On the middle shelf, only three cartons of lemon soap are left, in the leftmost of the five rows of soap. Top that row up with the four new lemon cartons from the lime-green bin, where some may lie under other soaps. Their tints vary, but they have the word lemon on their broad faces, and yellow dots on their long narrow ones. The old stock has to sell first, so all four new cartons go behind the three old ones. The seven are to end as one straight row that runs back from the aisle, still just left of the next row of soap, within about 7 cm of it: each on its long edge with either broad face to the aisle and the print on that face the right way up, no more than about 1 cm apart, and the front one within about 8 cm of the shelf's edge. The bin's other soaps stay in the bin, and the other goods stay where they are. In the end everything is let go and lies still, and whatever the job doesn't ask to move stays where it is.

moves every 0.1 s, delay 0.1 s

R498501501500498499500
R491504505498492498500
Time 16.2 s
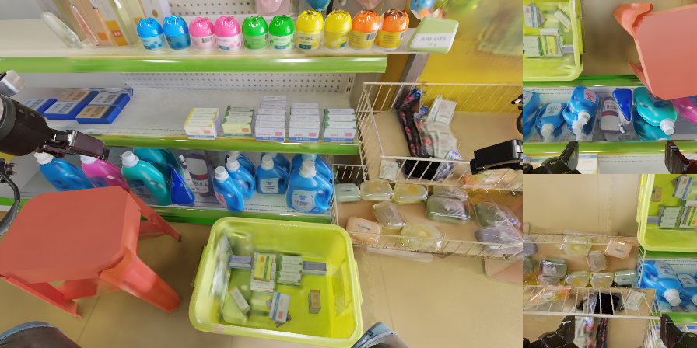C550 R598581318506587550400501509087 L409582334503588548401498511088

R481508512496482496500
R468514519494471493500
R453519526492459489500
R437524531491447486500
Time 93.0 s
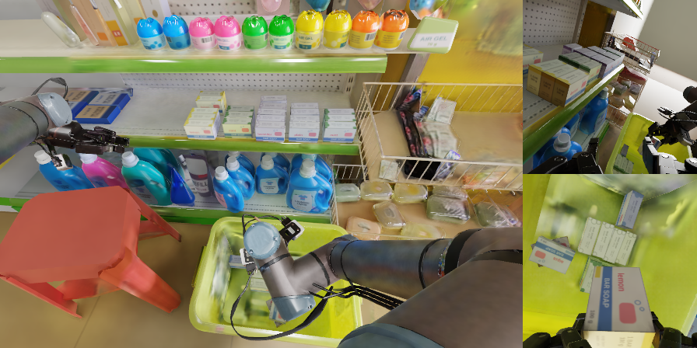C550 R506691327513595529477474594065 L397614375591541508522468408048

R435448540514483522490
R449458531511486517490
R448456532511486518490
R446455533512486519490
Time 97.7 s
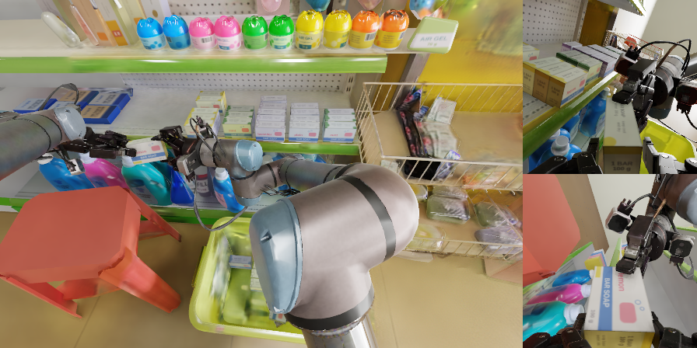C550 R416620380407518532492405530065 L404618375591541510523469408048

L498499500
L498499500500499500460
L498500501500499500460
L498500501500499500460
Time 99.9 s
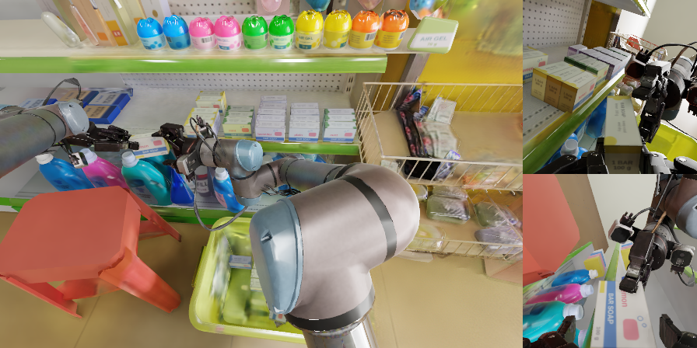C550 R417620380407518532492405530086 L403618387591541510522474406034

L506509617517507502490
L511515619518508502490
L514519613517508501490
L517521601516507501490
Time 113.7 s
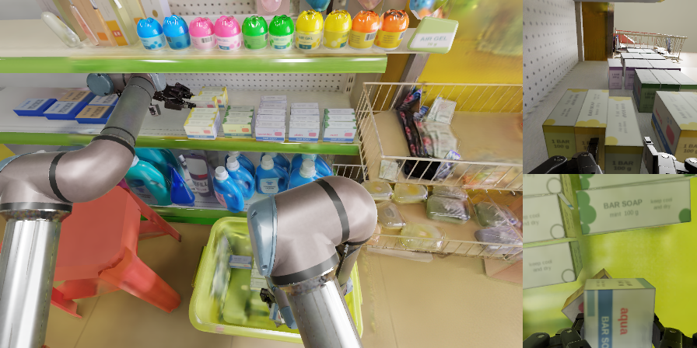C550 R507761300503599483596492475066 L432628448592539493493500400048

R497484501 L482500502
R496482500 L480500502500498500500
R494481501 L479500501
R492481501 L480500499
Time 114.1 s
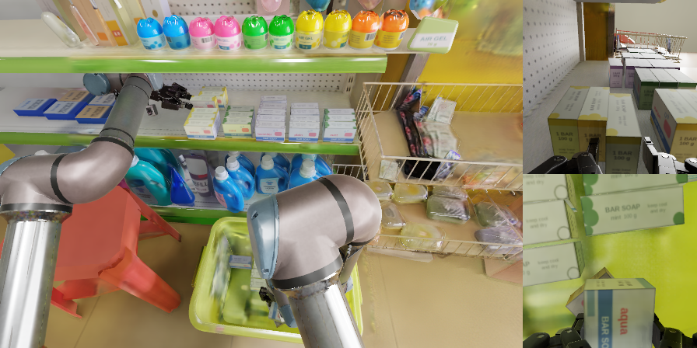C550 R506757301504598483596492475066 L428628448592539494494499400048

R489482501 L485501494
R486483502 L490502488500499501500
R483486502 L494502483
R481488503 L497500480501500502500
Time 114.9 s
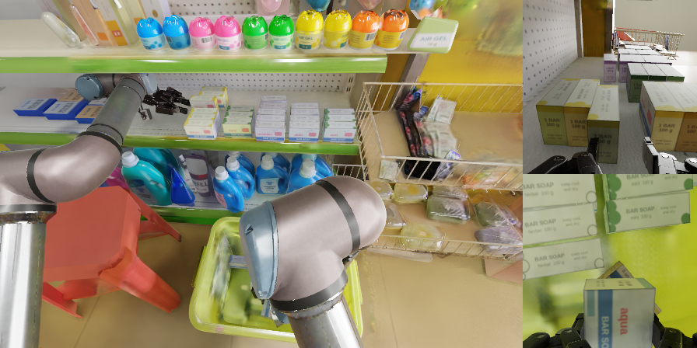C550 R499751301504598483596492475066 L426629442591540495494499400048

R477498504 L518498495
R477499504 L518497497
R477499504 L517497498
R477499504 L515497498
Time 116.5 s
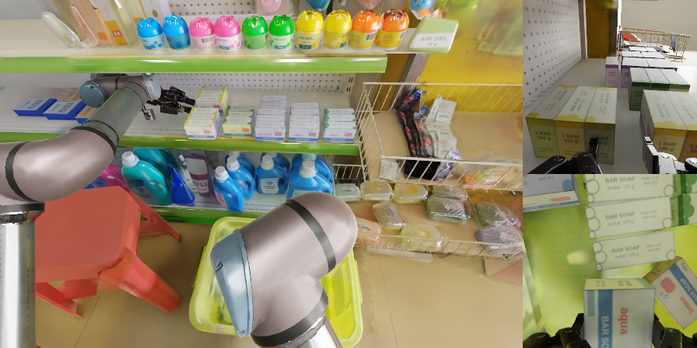C550 R478752304504599483596492475066 L429627441591541500500499400048

R490517501 L489490501501493500500
R492518501 L489491501501492500500
R495517500 L490491501500493500500
R496517500 L490492501500493500500
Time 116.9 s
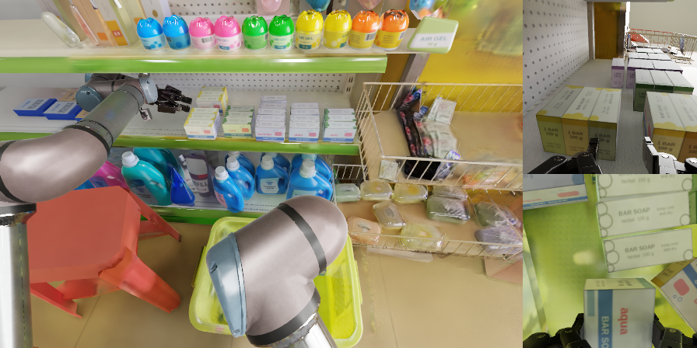C550 R476757304504598483596492475066 L427625442591541506507499400048

R498516500 L491492500500494500500
R499515500 L492493500500494500500
R499515500 L493493500501495500500
R499514500 L494494500501496500500
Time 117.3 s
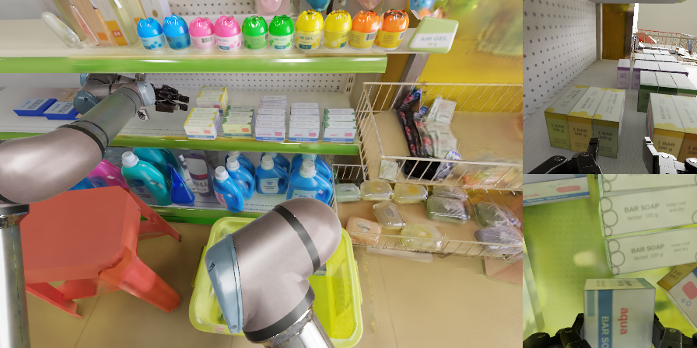C550 R475760304504598483596492475066 L425624442591541510512499401048

R500514500 L496495500
R500513501 L497496500
R500510501 L498496500
R500509501 L498497500
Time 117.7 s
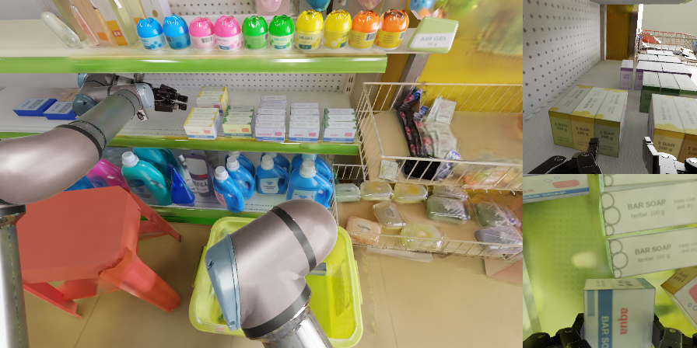C550 R475763304504598483596492475066 L425624442590541512513500401048

R500509500 L499497499
R500508500 L499498499
R500508500
R500508500
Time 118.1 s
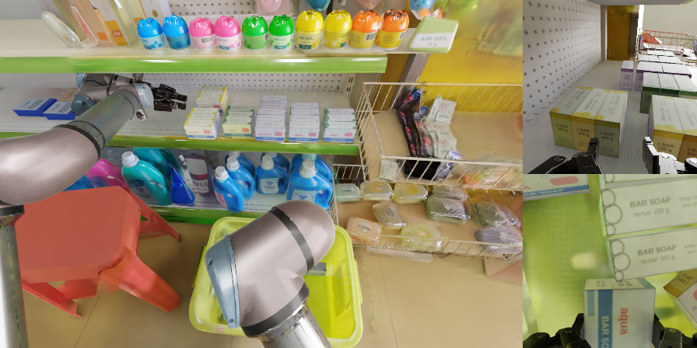C550 R475764304504598483596492475066 L424623442590541513514500401048

R500508501
R500507501
R500507501
R500506500
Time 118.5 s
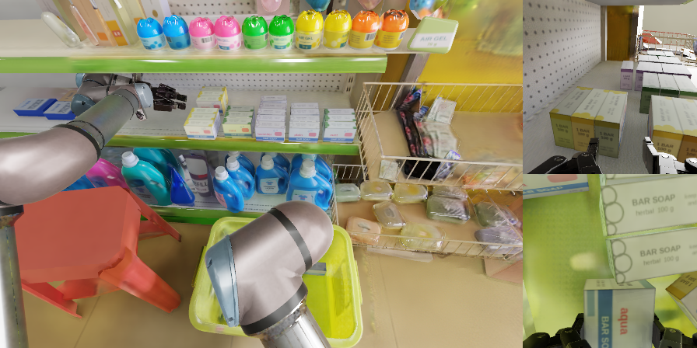C550 R475766304504598483596492475066 L424623442590541513514500401048

R500506500
R500506500
R500505500
R500505501
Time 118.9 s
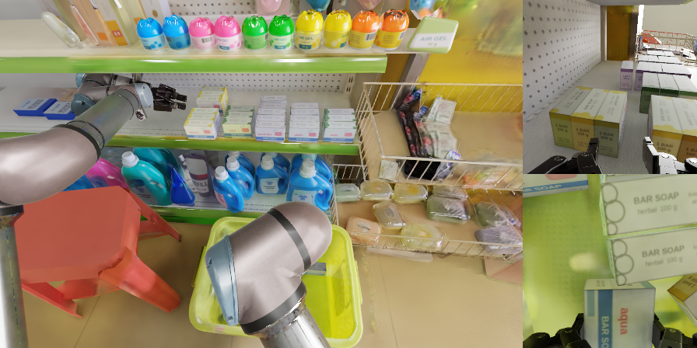C550 R475767304504598483596492475066 L424623442590541513514500401048

R500505501
R500505501
R500505500
R500505500
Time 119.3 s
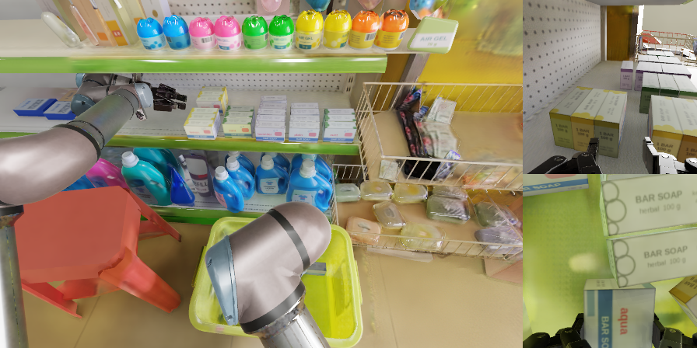C550 R475768304504598483596492475066 L424623442590541513514500401048

R500505500
R500505500
R500505500
R500504500
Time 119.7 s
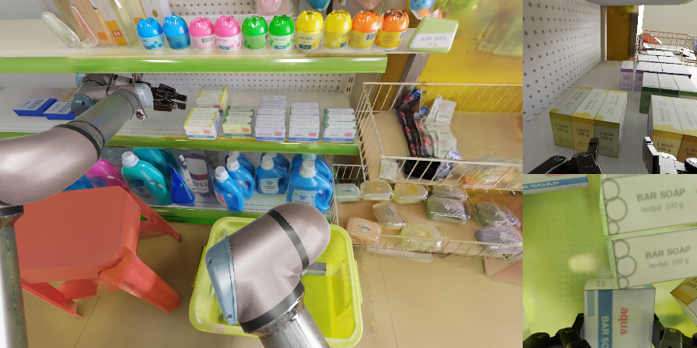C550 R475769304504598483596492475066 L424623442590541513514500401048

R500503501
R500502501
hold
hold
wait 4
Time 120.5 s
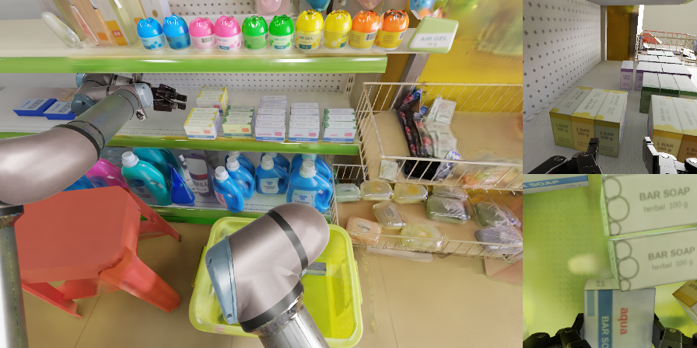C550 R475770305504598483596492475066 L424623442590541513514500401048

R500500500500500500515
R500499500500500500515
R500500500500500500515
R500500500500500500515
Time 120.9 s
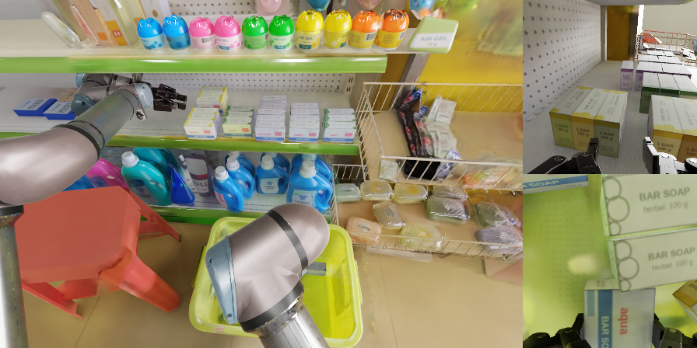C550 R475770305504598483596492475066 L424623442590541513514500401048

R500496500500500500515
R500493500
R504481499499497501500
R507470498499495501500
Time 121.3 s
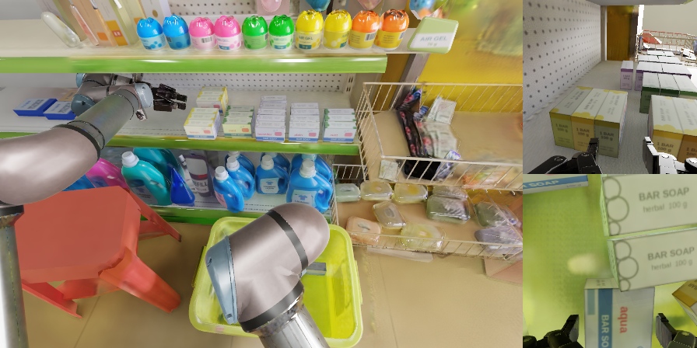C550 R475769305504598483596492475080 L424623442590541513514500401048

R518465495497488502500
R528463492496482502500
R537464489495476502500
R542466488495473503500
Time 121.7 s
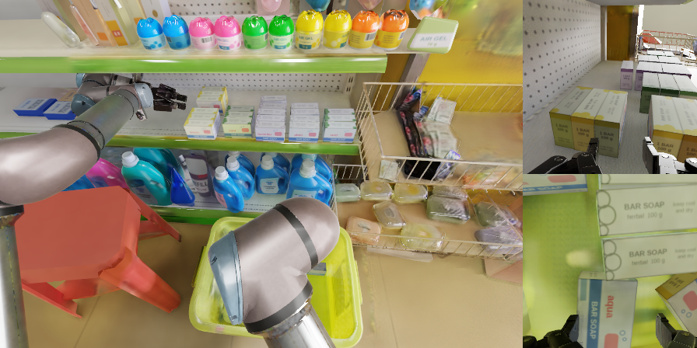C550 R480761303504598481599493486080 L424623442590541513514500401048

R545467487495471503500
R546468487495471503500
R547468487494470503500
R547468487494470503500
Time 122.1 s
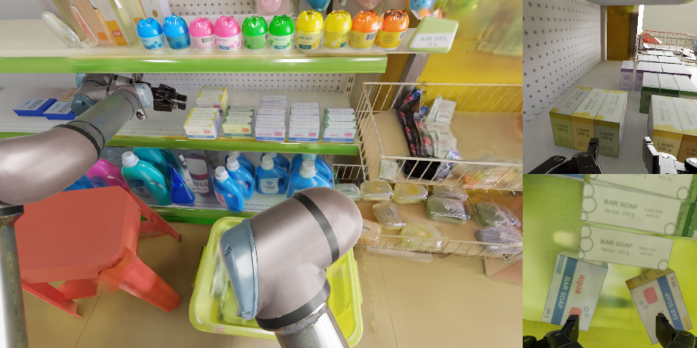C550 R491753300507597478599495510080 L424623442590541513514500401048

R546469488494471503500
R544470488495472503500
R536475490496477502500
R529480492497482502500
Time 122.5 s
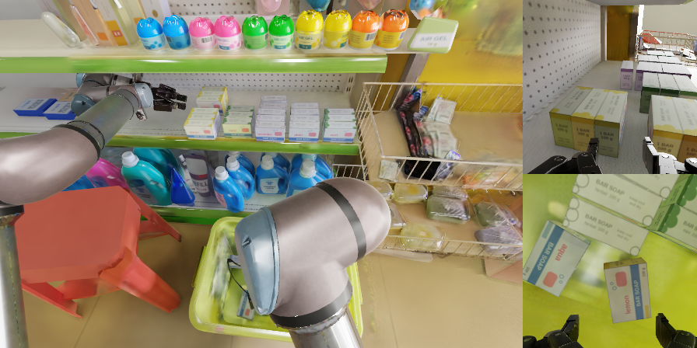C550 R502746298510596476594498533080 L424623442590541513514500401048

R519487494498488501500
R511492496498493501500
R506495498499496500500
R503497499
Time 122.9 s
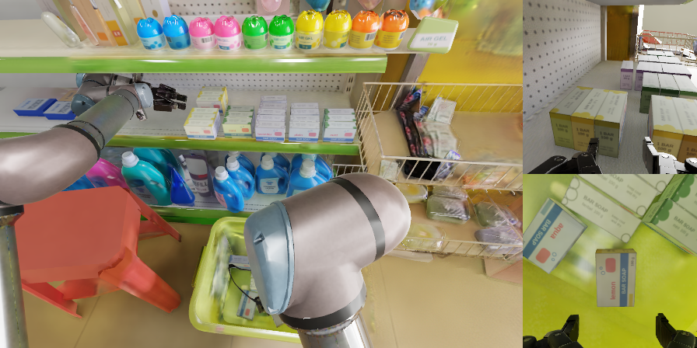C550 R506743296512596475591500542080 L424623442590541513514500401048

R501498499
hold
hold
hold
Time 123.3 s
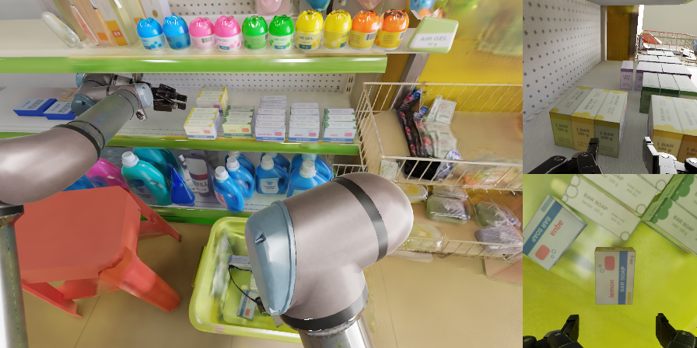C550 R507742296512596475590500543080 L424623442590541513514500401048

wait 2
R499508502
R498528506
R497555510
R497579511
R499590509
R500582505
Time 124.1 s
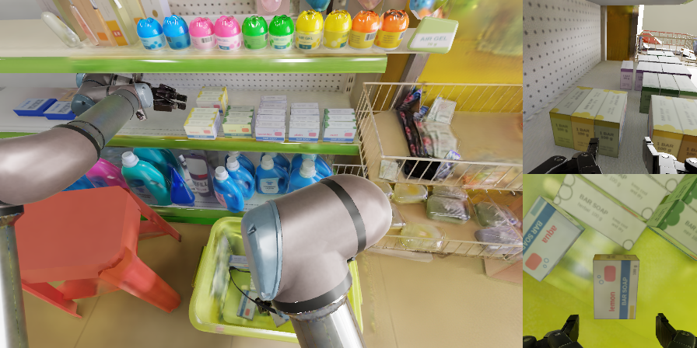C550 R506755298512596475590500543080 L424623442590541513514500401048

R501560502
R501538500
R501521500
R501511500
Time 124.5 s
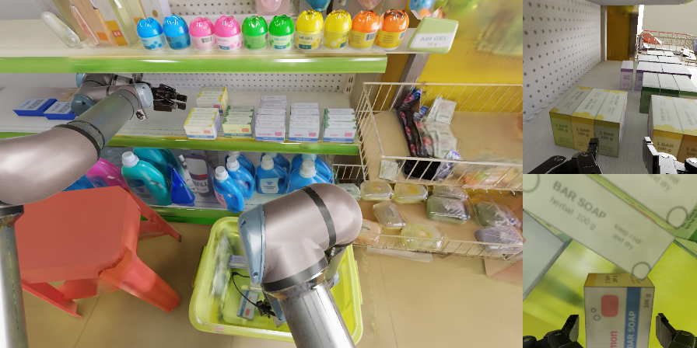C550 R506769299512596475590500543080 L424623442590541513514500401048

R501505501
hold
R500498501
R500496500
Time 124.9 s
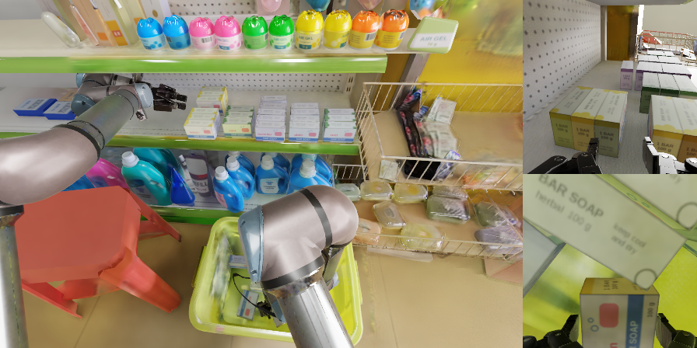C550 R506771299512596475590500543080 L424623442590541513514500401048

R500496500
R500496500
R500496500
R500498500
hold
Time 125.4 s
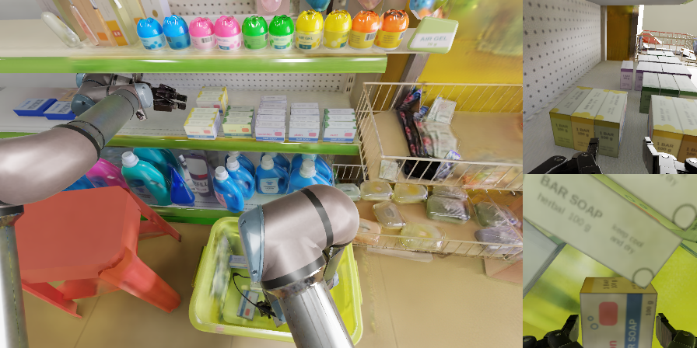C550 R506770299512596475590500543080 L424623442590541513514500401048

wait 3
L496499496
L487497483
L475495464
L462492441500498500500
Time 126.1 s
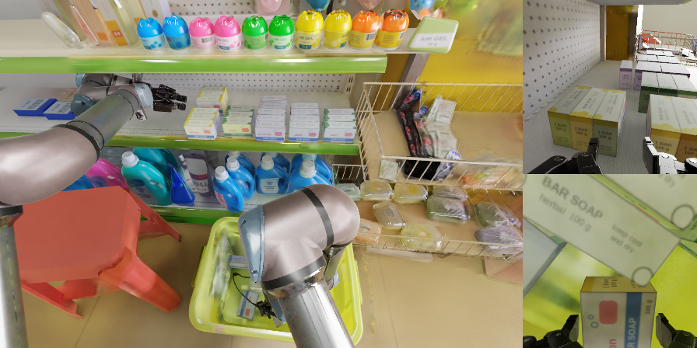C550 R506770299512596475590500543080 L423623440590541512514500401048

L454492420
L452493405
L455496399500497500500
L462498404
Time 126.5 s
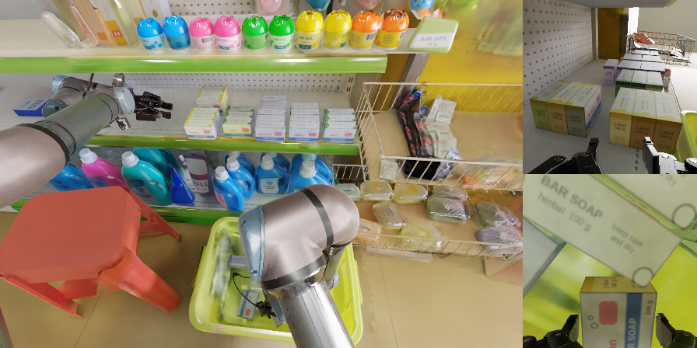C550 R506770299512596475590500543080 L412621421590541514515500401048

L472500422
L482501446
L490501467
L494500483
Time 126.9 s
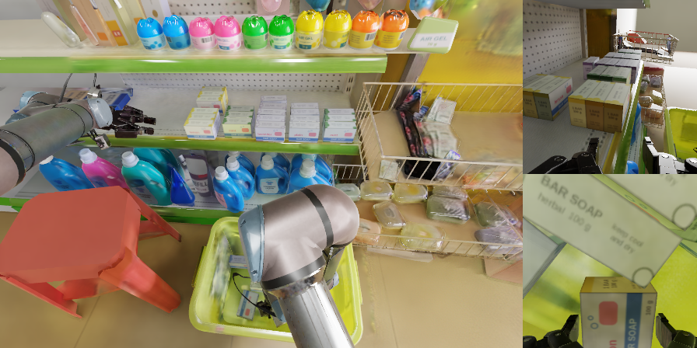C550 R506770299512596475590500543080 L406621403590541515516500401048

L497500492
L498500496
L499500498
hold
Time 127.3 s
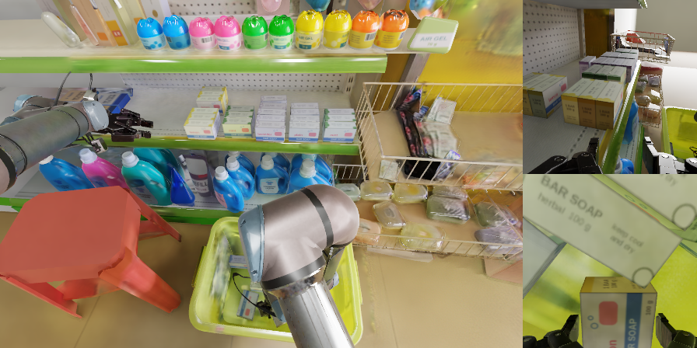C550 R506770299512596475590500543080 L405621401590541515517500401048

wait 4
L497498494495498499500
L490494476481494498500
L482489452464488495500
L477483430449483493500
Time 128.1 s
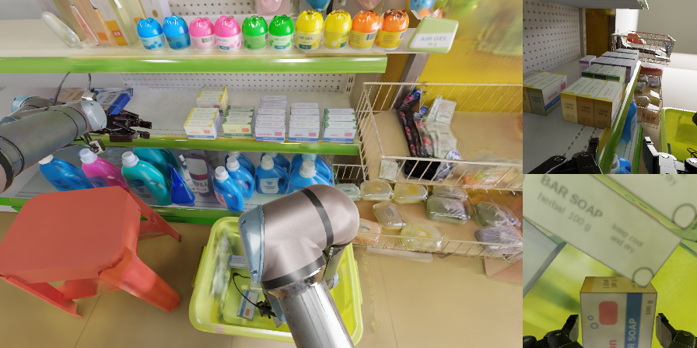C550 R506770299512596475590500543080 L404620398590541514519491402048

L476480419443481492500
L481481426449483493500
L488486446463488495500
L493491466477493497500
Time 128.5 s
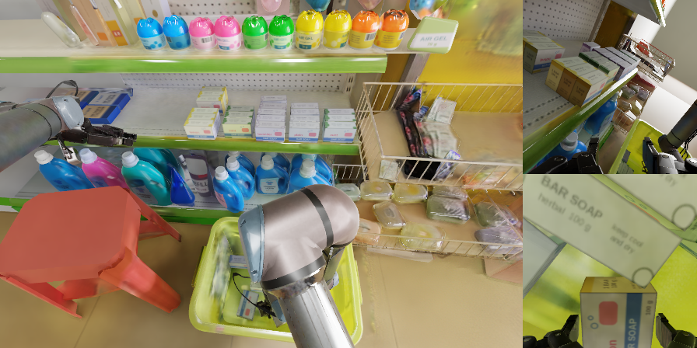C550 R506770299512596475590500543080 L398615379591541509532448421048

L497496481488496498500
L499498491494498499500
L499499495497499500500
L500500498
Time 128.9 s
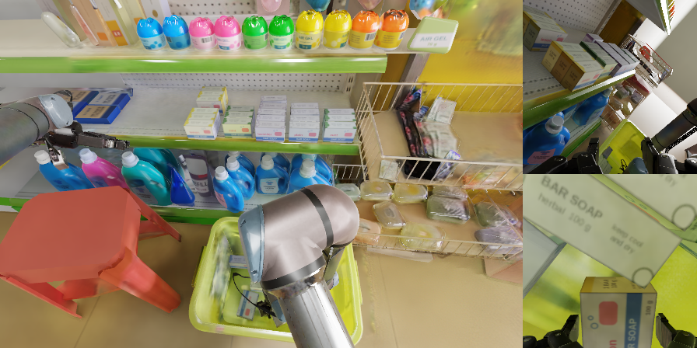C550 R506770299512596475590500543080 L398614376591541508533442426048

hold
hold
hold
hold
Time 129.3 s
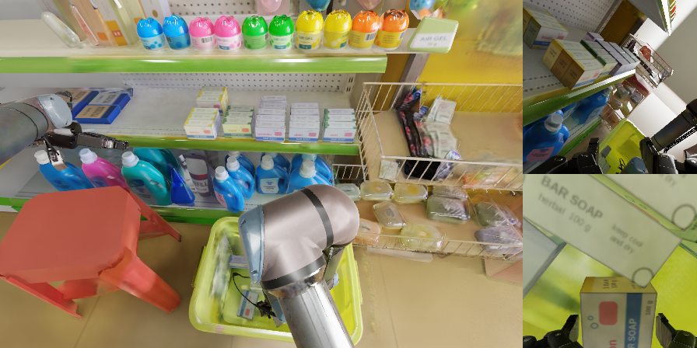C550 R506770299512596475590500543080 L397614375591541508533441427048

hold
R500500500500501500460
R500500500500501500460
R500500500500500500460
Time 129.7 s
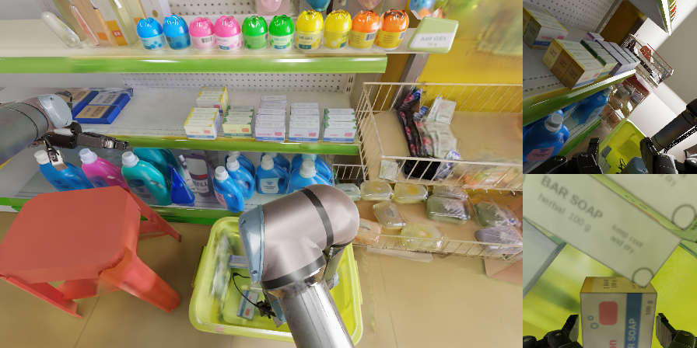C550 R506770299512596475590500543080 L397614375591541508533441426048

hold
R500500500500500500460
R500500500500500500460
R500497500500500500460
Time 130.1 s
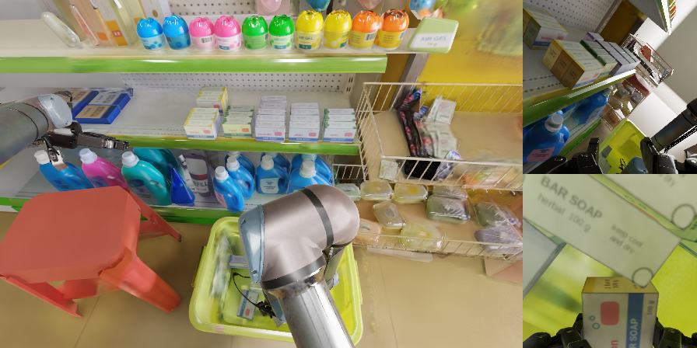C550 R506770299512596475590500543065 L397614375591541508533441426048

R500495500500500500460
R500482500
R500471500
R500450500
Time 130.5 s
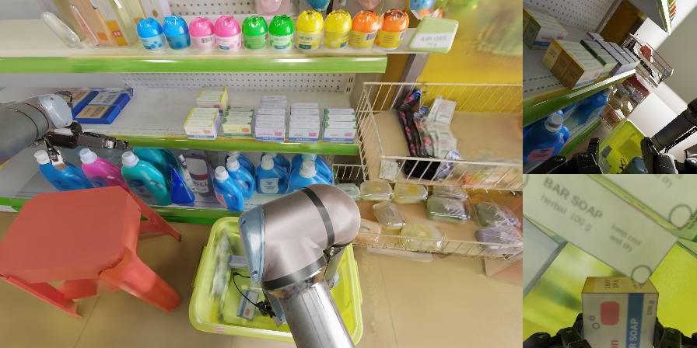C550 R506768299512596475590500543065 L398614375591541508533441426048

R499432501
R496419504500502502490
R492411506501504503490
R493430506501503503490
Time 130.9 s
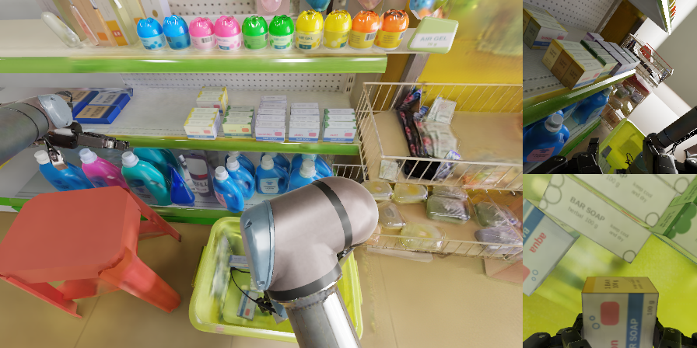C550 R505752300511596475591500542065 L398614375591541508533441426048

R487430510501506504490
R481429515502509506490
R471426522503514508490
R463423528503517511490
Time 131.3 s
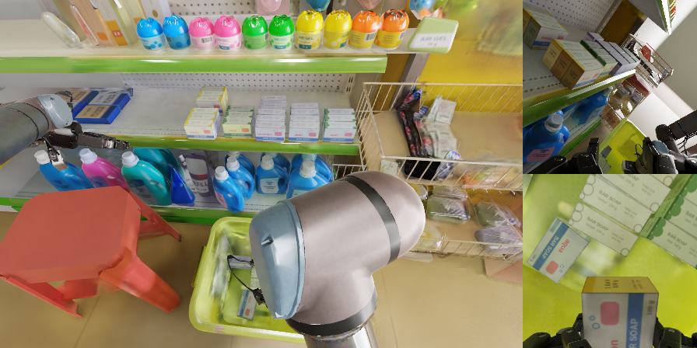C550 R502734303506597476593504537065 L398614375591541508533441426048

R470441523503514509490
R464443529503517511490
R459444533504519512490
R452440539504522514490
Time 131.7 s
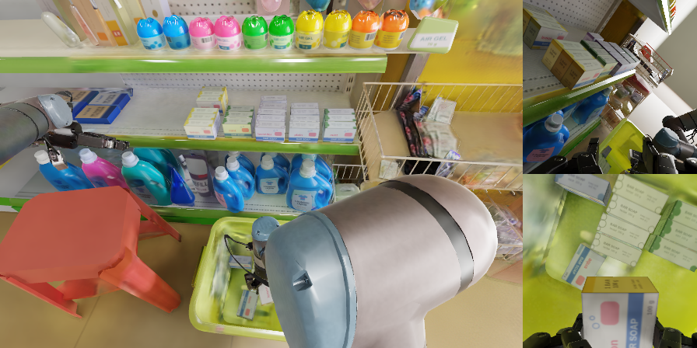C550 R493719309494597478596511524065 L398614375591541508533441426048

R447437544505524516490
R458450535504519513490
R457449536504520513490
R455447537504520513490
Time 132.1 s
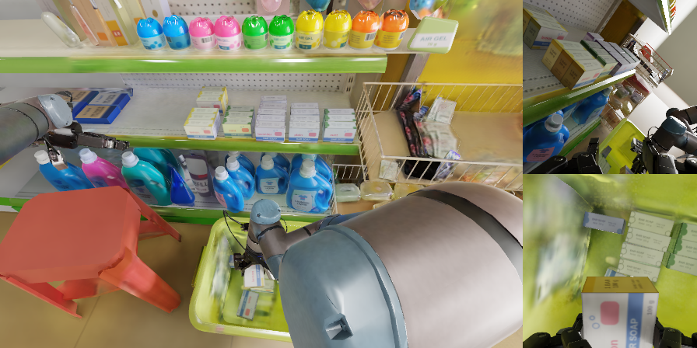C550 R482706318479597484597522507065 L398614375591541508533441426048

R450442541505523515490
R446437545505524516490
R457450535504519513490
R456448535504519513490
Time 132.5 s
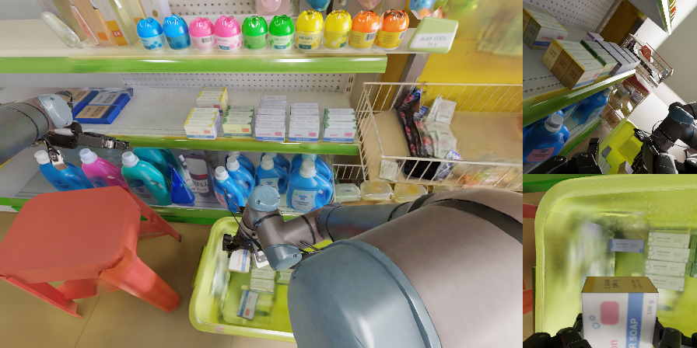C550 R469691329465593494593534488065 L398614375591541508533441426048

R455446536504520514490
R450441540505522515490
R446436544505524516490
R457450535504519513490
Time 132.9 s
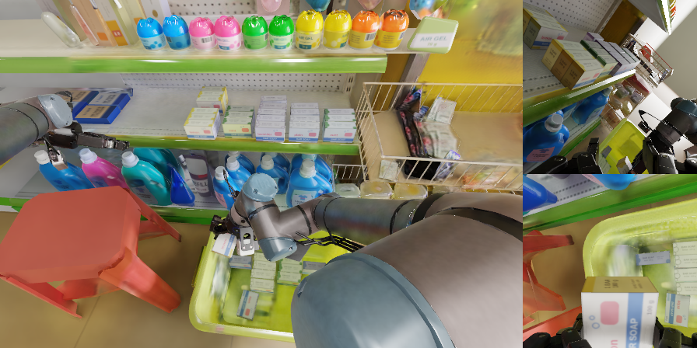C550 R460680337455589503586544475065 L398614375591541508533441426048

R456448535504520513490
R454446536505520514490
R450441540505523515490
R446437544505524516490
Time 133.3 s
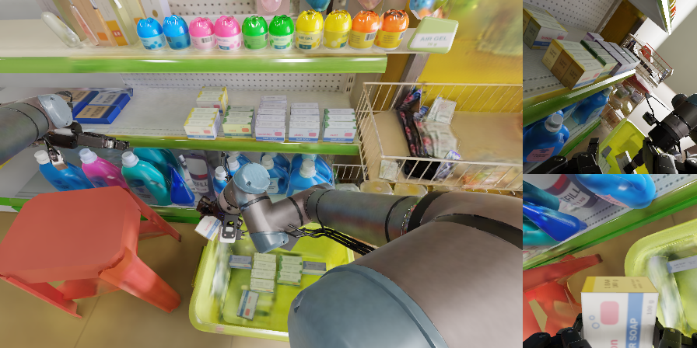C550 R449667346447583515575554463065 L398614375591541508533441426048

R458452534504519513490
R457450535504519513490
R455448536504520513490
R450442540505522515490
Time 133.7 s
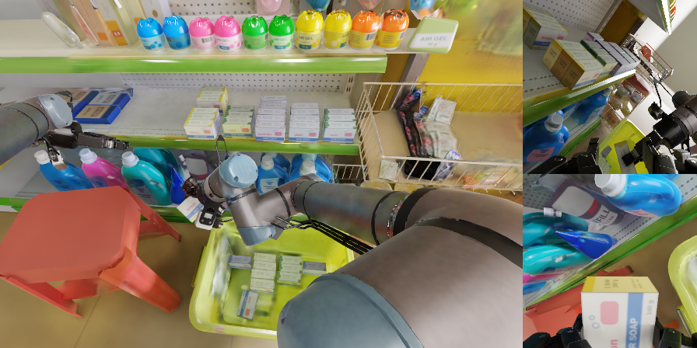C550 R438654355442576528561564453065 L398614375591541508533441426048

R446438544505525516490
R458451534504519513490
R457450535504520513490
R456448536504520514490
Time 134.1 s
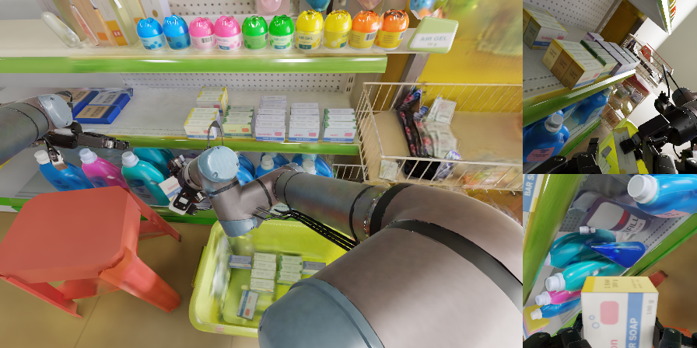C550 R427641364440568541544572446065 L398614375591541508533441426048

R452444539504522515490
R449440541505523516490
R456448535504520513490
R464457529503517511490
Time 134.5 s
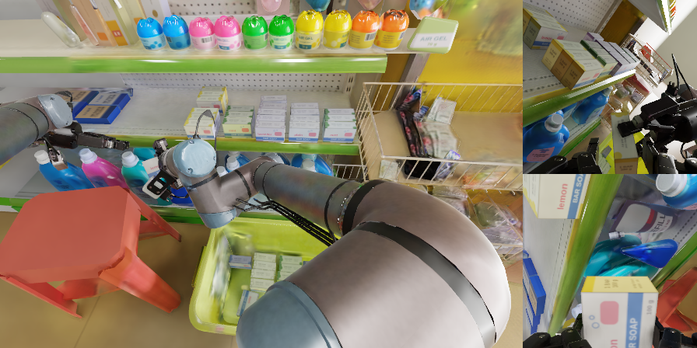C550 R416628374441559555525578443065 L398614375591541508533441426048

R475472519502511507490
R485483511501507505490
R491492505501503503490
R495497502
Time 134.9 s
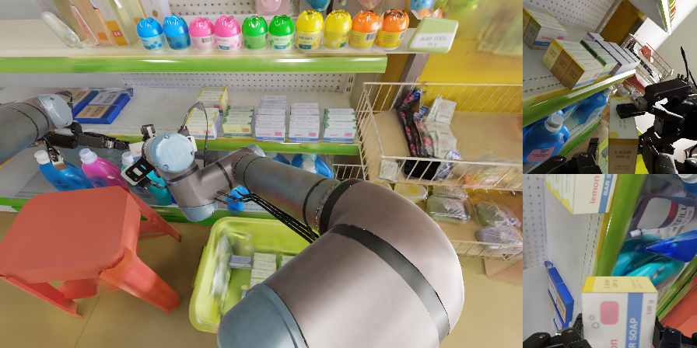C550 R410621378443555561515580442065 L398614375591541508533441426048

R497498501
R498499500
hold
hold
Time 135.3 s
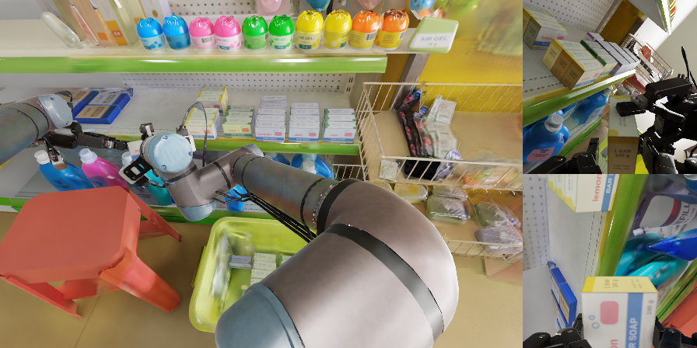C550 R410620379442554561514581442065 L398614375591541508533441426048

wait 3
L507503500
L520510499500500498500
L527513498
L524511498
L517508498
